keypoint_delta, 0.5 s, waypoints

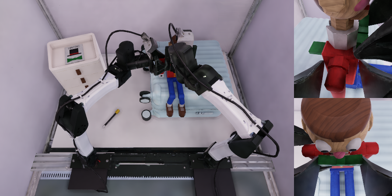R 106 568 532, 0 35 94, 100 0 0, 66. L 67 610 561, 97 1 22, 22 0 -97, 57. Camera 971, -3 85 52, 100 4 0

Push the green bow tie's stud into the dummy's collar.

R501500495543496502462497501 L500500501490500533511500452
